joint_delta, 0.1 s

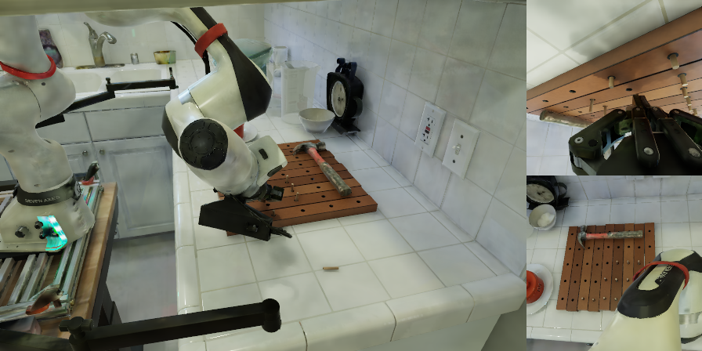R joints -31 12 -5 -132 58 123 -136, 487 -164 51, 37 59 -72, -84 54 0, 4. Camera 344 -796 500, 19 83 -52, 97 -23 0

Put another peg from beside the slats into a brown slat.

R502518501515506508499496
